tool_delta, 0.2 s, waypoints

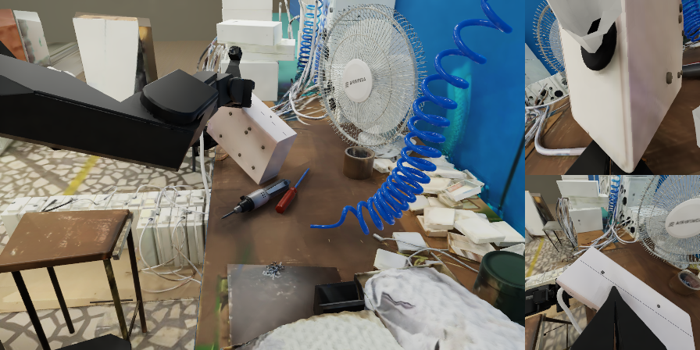R -52 313 988, 27 41 87, 96 0 -29, 0. L -115 477 1093, 100 3 0, -1 37 -93, 0. Camera 546, 0 48 88, 100 0 0

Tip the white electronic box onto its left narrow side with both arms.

R474499510501494501500 L499491501500498491500
